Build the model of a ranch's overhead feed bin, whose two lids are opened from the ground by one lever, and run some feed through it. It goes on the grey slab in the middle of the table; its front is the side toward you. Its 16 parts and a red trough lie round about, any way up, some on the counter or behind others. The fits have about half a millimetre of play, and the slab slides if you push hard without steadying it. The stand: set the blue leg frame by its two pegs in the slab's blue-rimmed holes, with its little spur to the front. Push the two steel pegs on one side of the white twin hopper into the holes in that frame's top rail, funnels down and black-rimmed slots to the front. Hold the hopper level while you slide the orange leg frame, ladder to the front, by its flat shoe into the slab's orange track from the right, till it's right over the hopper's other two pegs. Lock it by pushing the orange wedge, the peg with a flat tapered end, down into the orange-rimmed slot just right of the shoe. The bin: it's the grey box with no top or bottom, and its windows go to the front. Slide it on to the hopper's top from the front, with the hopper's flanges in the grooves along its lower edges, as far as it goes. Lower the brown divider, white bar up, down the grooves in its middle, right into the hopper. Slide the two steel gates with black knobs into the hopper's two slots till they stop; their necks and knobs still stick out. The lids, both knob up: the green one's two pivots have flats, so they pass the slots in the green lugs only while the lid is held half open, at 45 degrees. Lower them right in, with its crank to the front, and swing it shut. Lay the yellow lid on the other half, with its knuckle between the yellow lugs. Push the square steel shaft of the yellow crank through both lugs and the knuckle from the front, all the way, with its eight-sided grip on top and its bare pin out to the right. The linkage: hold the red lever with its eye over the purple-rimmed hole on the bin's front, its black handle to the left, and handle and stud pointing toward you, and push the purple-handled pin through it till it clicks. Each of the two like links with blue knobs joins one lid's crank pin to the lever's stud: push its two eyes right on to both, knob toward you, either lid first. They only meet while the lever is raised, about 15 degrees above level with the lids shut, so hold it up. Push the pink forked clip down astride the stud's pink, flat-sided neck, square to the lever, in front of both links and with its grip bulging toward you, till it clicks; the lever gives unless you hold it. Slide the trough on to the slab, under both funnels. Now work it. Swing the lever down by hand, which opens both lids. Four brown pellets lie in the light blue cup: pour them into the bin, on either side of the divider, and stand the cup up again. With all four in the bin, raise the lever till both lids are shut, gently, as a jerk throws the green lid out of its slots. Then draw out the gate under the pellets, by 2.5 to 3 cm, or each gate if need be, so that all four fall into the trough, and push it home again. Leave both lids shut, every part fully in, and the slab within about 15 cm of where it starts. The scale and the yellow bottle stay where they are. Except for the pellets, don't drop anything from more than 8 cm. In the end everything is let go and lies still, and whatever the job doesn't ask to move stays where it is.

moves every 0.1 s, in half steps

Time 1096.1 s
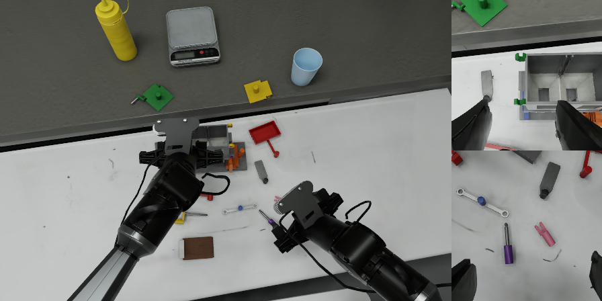C568 R536667281477588541576490564090 L476650312490578561600508506049

R463510492495480495500 L457516465490504500513
R457510491495478493500 L452518460490504500513
R450512486495472493500 L441520452488504500506
R465508490495480493500 L459520465490504498500
R463508488495480493500 L459520465490502498513
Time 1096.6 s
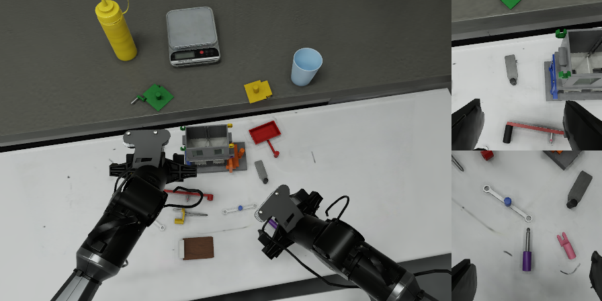C568 R528670279475590535565489575090 L464649304491581558600509504065

R459510487495478493500 L454522460490502496513
R452512484493474493500 L441524452490502496507
R468510487495480495500 L461524467492502497500
R466508486495480495500 L460526469492500497513
R460508485493478493500 L455526464493498495513
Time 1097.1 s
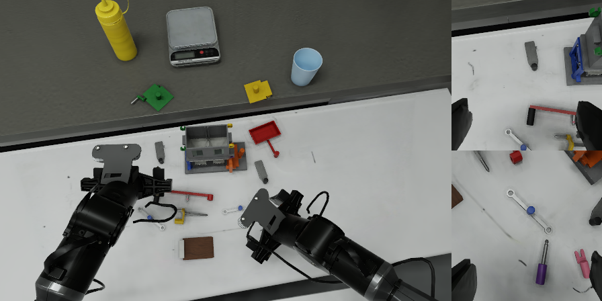C568 R521672277473592529553489584090 L453648296491582557600508504084

R450508484493474493500 L444528457493498495506
R466506484495480493500 L464526470493500495500
R466506482493480493500 L464528472495498495511
R460506482493478493500 L454528468497494493511
R451508478493474493500 L444528461497492493506
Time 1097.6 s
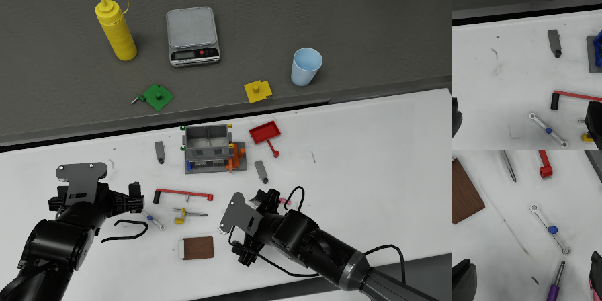C568 R511674275472593523539490591090 L440648287490582557599507507098

R466504482493480495500 L464528474495494493500
R463504480493480495500 L466528474497494493500
R457504479493478495500 L456528471497490493500
R447504477493474493500 L443528465499486494500
R463500480495480495500 L463528480497490493500
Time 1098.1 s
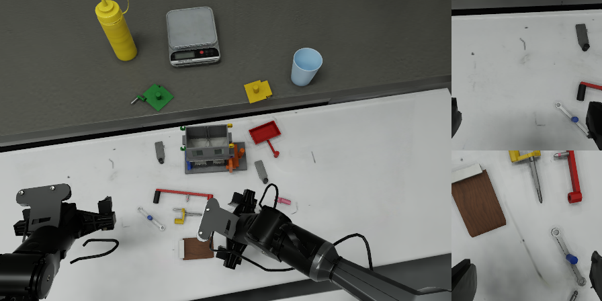C568 R501677273472595516524491597090 L428647278485580558599507515098

R459500477493480495500 L465528478499488494500
R451500476493476495500 L455530475499486492500
R440500472493472495500 L443530467501482492500
R434504467493470495500 L446528469501480492500
R437504466493472495500 L457528477501482492500
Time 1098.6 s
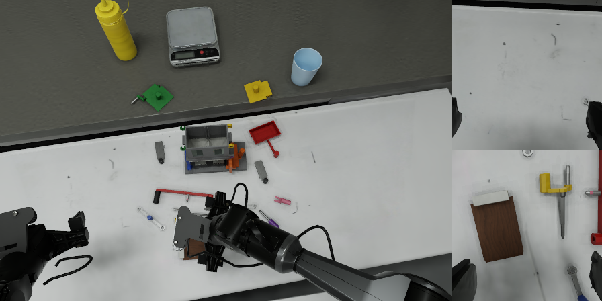C568 R489680270473596509507493600090 L417647269478578559596507526098

R445502467493476495500 L466526486499484492500
R458496469493482495500 L472528496499488492500
R472496471493486495500 L487528506497492491500
R486498473491488492500 L498530512498496489500
R492498474491490492500 L503528517498498489500
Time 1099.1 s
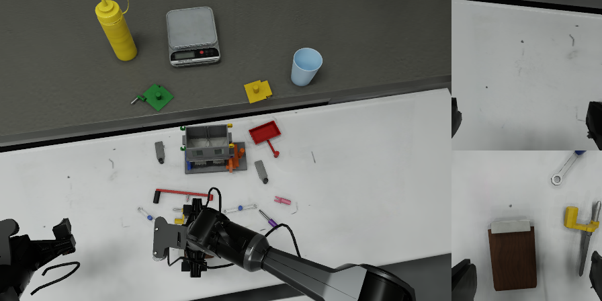C568 R480685266476597503495495600090 L412647265473577558594508533098

R496494475493492495500 L505530519498500489500
R498490475493494495500 L505528519496500489500
R498488477492494497500 L505528519495500491500
R498488477492494497500 L504526515495500491500
R500488476492494497500 L502520511497500493500
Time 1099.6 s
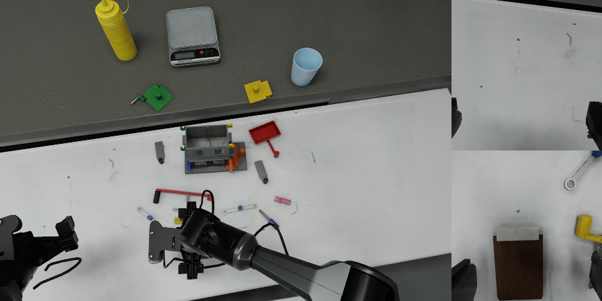C568 R478688264479598501491497600090 L412649267476578558594505533098

R503482480494496497500 L503512507
R505478483494498497500 L502506502
R506474485
R508474485
R508474487
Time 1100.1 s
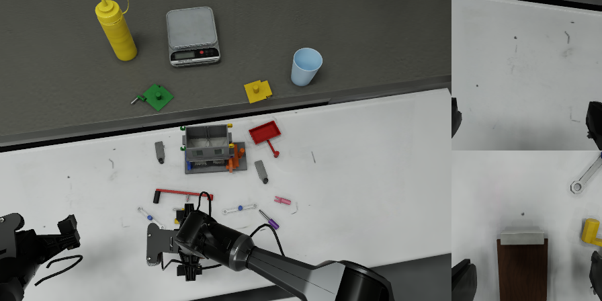C568 R478689263480598500490498600090 L413650267477579557594504533098

R508474487
R506476489
R503478492
R501484496
R500492498
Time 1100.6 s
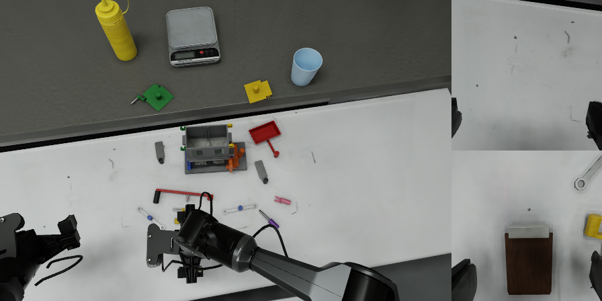C568 R479686262481598498490500600090 L413650267477579557594504533098

hold
hold
hold
R496518499500498500484
R494534497500498500484
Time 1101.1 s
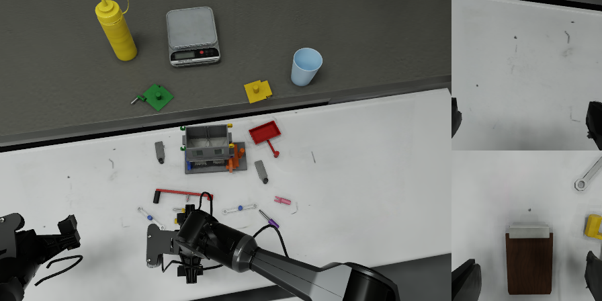C568 R478686262480598498490500599079 L413650267477579557594504533098

R492548497502500502491
R492558497
R496552497
R496546499
R498540500
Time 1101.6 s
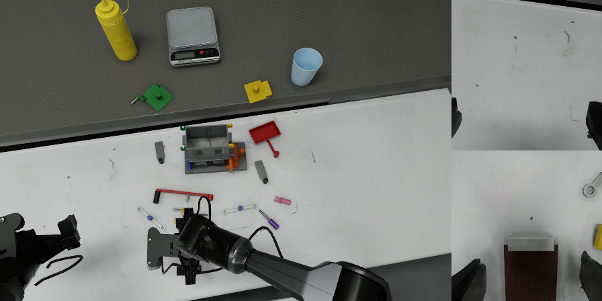C568 R477692261479598499490499599074 L413650267477579557594504533098

R498540500
R500534500
R500532500
R500532500
R500534500
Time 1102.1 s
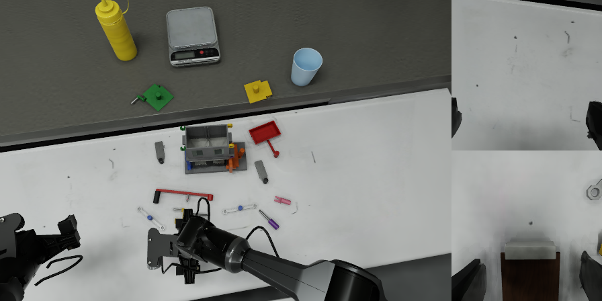C568 R476695262479598499490499599074 L413650267477579557594504533098

R500534498
R502532498
R502528498
R502522500
R504520501
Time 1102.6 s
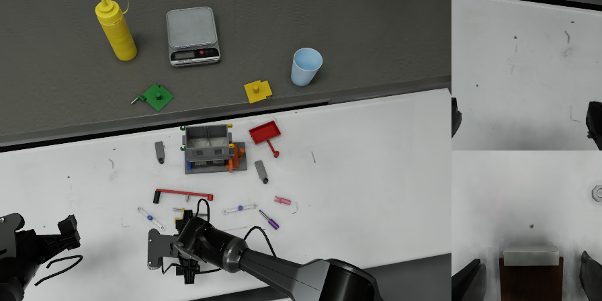C568 R476698261479598499490499600074 L413650267477579557594504533098

R504518501
R504518501
R504518499
R504514499
R502508500
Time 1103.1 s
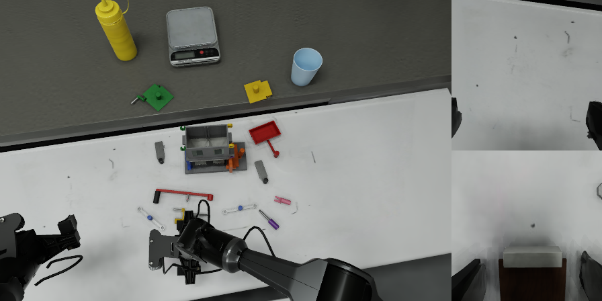C568 R476699261479598499490499600074 L413650267477579557594504533098

hold
hold
hold
R500500500500500500460
R500500500500498500460
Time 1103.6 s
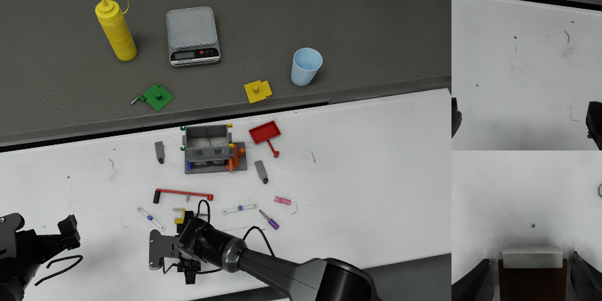C568 R476700261479598498490500600060 L413650267477579557594504533098

R500500500500500500460
R500500500500500500460
R500500498500500500460
R500500500500500500460
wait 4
R500490500
R500480500
R502466502
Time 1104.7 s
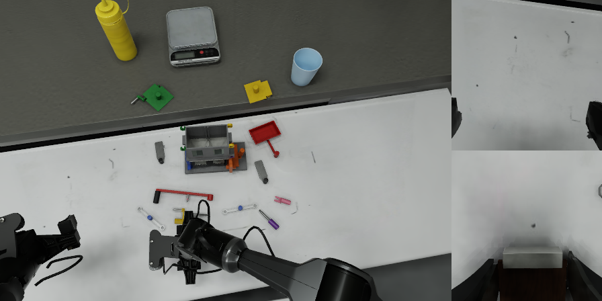C568 R476700261480598498490500599052 L413650267477579557594504533098

R505452505
R517432521503502507490 L526496504506506501494
R529420535506504515490 L553492509514514500494
R530432537506506515490 L557488511516514499500
R538438543505506517490 L560482516523516498492
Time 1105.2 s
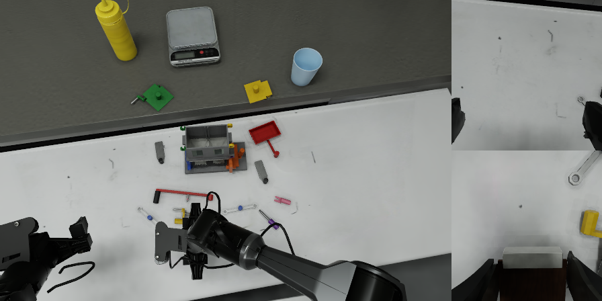C568 R481689265475597500491498600052 L420651267482576562596501526091

R539438545507506521490 L568480519525516496492
R539436547508506524490 L572480520527518494500
R539432549512508528490 L574478518528518490492
R539430549511510530490 L576478518530518487492
R537436546512510528490 L572478518529516486500
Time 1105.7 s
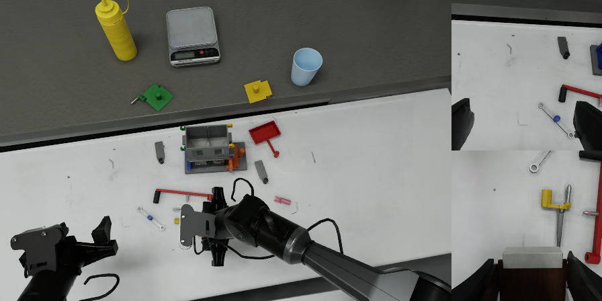C568 R489679272462593505496493600052 L433649270493568573599494515078

R537436548512510528490 L574476520529516482491
R538434551513510530490 L576474520527516480492
R535438548511510530490 L572472518527516482500
R535436550511510530490 L574472518526516478492
R536436550511510530490 L576472518524516476492
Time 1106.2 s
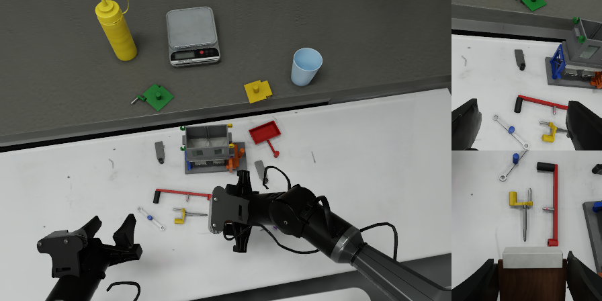C568 R499666281446583514504485599052 L449647272510556582598479502064

R535438550512512528490 L574472518522516475500
R536436550512512528490 L577474523521514473491
R538432553512512528490 L579478527517514470492
R538434551510510528490 L579478527515514470500
R533440546508508524490 L584476530515516470492
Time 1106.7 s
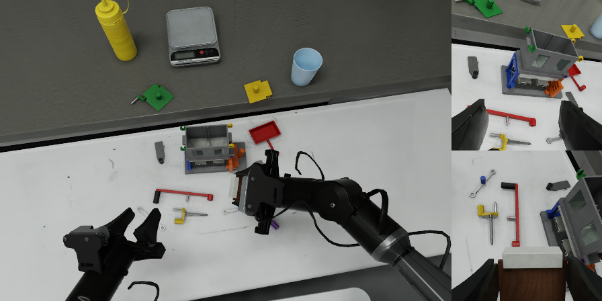C568 R507654290434571524512478597052 L462645275525547585593464492055

R529446537503506519490 L590474535513516468492
R524454530501506516490 L584472534511514467500
R511466522500504512490 L585464536512514463500
R500474514500502510490 L589456539514514462500
R492480509499502508490 L591454537514516464500
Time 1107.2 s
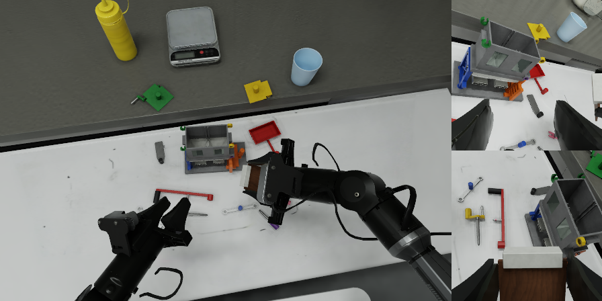C568 R512648294431566528516476596052 L479646282541539583582446485047

R493482507497502508490 L594452535514518466500
R491484509497502508490 L590450533514518466500
R491484509497502508490 L583450527513516470500
R493488507497502508490 L571450522512514474500
R495498505 L551452512511510480500
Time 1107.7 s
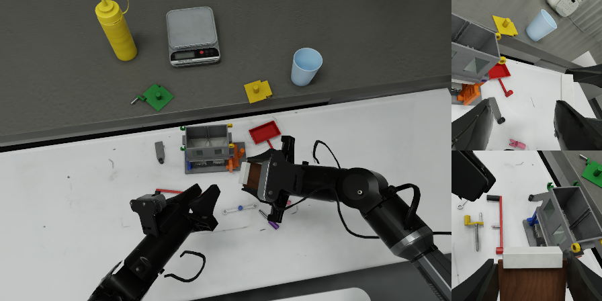C568 R511646295429564528517476596052 L493644288552531579572434479047

R497502504 L543454509511510482500
R498504502 L541458509513510484500
R500504500 L541458507513510484500
L538456504512508486500
L534454503513508484500
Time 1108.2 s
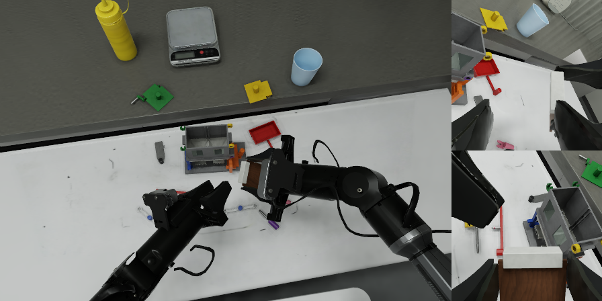C568 R511646295428564528517477596052 L498645290556529577568431477047

L532454503513508484500
L530454505511506483500
L532452503510508485500
L526450500512506488500
L521452497514506488500
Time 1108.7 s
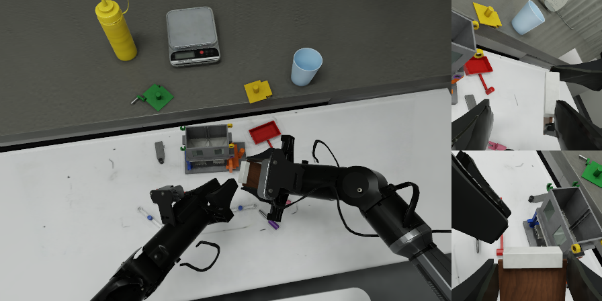C568 R511646295428564528517477596052 L501646291558528576566428477047

L517452497514506490500
L514452498514504490500
L512452498514504490500
L512452498514504490500
L511458498511504492500
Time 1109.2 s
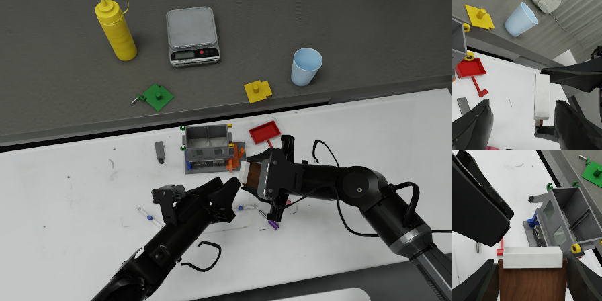C568 R511646295428564528517477596052 L502643291560525576564427474047

L507468497507502493500
L503478496505502497500
L501488496
L500496498
hold
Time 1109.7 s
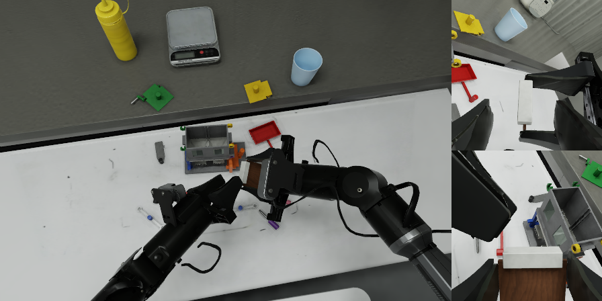C568 R511646295428564528517477596052 L503640291561521576562427471047

hold
hold
L507502509500498500486
L515504519500498502486
L520508527500498502493
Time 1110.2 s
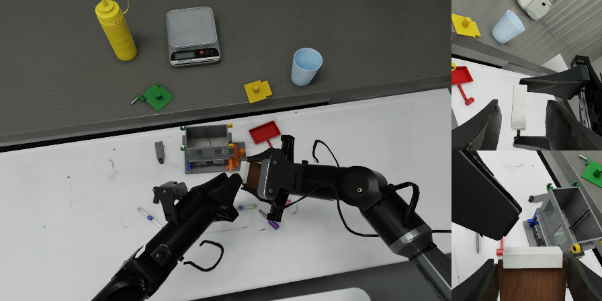C568 R511646295428564528517477596052 L505638292561520577561427470034

L522518530
L515520521
L512518516
L512514516
L512512516
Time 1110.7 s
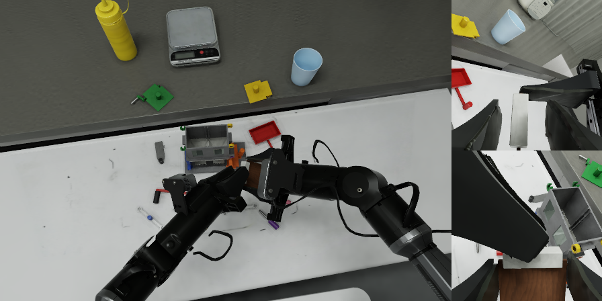C568 R511646295428564528517477596052 L508640296561521577562427471033

L512512516
L510512516
L508512511
L507512509
L507510509
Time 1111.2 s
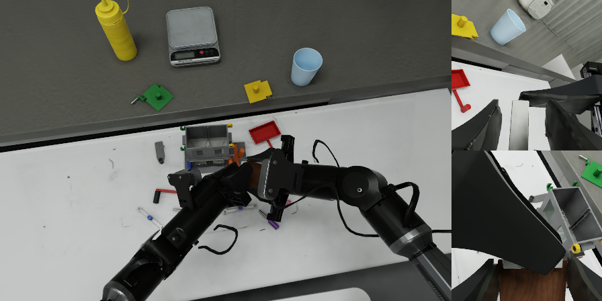C568 R511646295428564528517477596052 L510641299561521577562427471033

L503510507
L501508504
L500508502
L500506502
L500506502
L500508502
L500506502
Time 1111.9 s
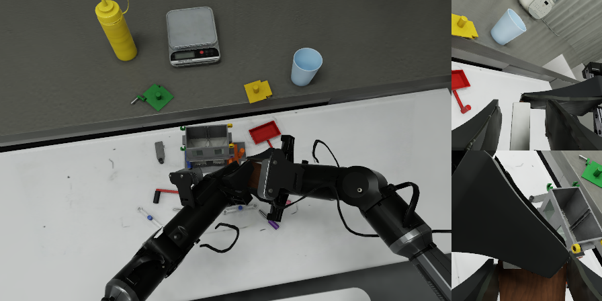C568 R511646295428564528517477596052 L510641299560521577562427471033

L500506500
hold
hold
hold
L500502500500500502466
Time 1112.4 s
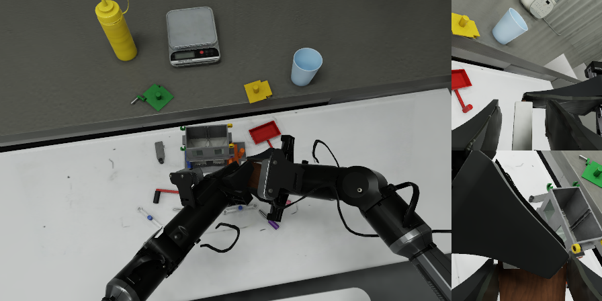C568 R511646295428564528517477596052 L510642299560522577563427472026

L500500500500500500466
L500500500500500500482
L500500500500500500487
L500500500500500500487
L500500500500500500487
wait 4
R500500500500500500514
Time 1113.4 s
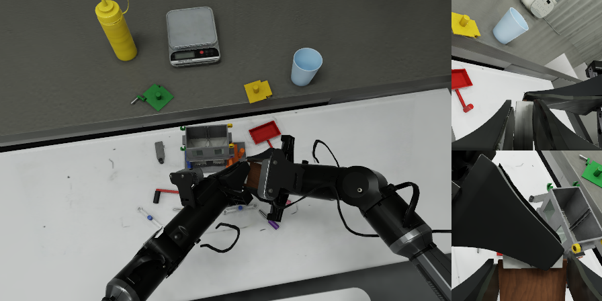C568 R511646295428564528517477596053 L510642299560522577563427472013

R500500500500500500512
R500500500500500498510
hold
hold
hold
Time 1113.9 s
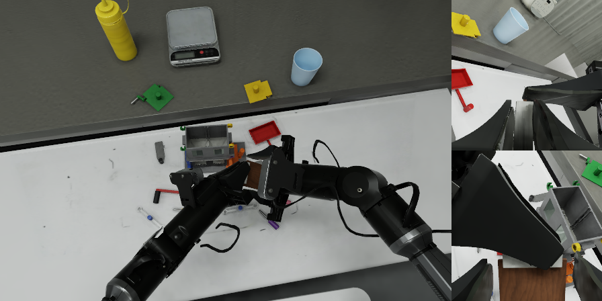C568 R511646295429564528517478596063 L510642299560522577563428472013

R504494499
R511488496
R520480491
R528470490
R534466491501506506505 L491476517503496509490
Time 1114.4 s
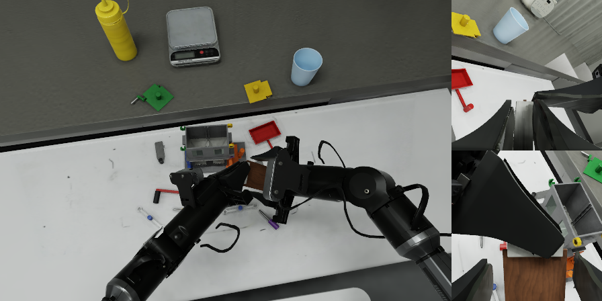C568 R514645294429565527517478596064 L510642300560522577563428472013

R536470492500510510505 L480454535506494515490
R527480494500510510500 L478452535508494515490
R519492497497516518508 L472456536504492525490
R516496499496520524508 L468460537501488533490
R517498505497528530511 L461458540500484540490
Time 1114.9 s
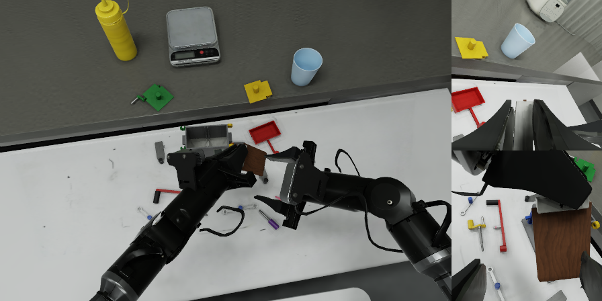C568 R519642293426560532526482595074 L508635305554528579573437472013

R517496509499532532508 L459462540499484544490
R517496511499532532511 L457472538497482546490
R518498511497532532507 L457480538494482548490
R520500511497532530510 L456488537492480547490
R521502509497532530508 L456492537492480547490
